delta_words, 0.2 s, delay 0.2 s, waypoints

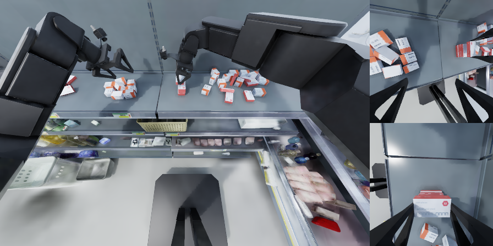R -23 325 451, -29 96 1, -2 -2 100, 67. L -256 258 389, 38 87 32, 92 -36 -13, 99. Base. Camera 409, 0 86 51, 100 0 0

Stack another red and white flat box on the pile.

R right 7 down 16 away 2 tipnear 1 cw 1 close 5 L right 0 tipaway 0
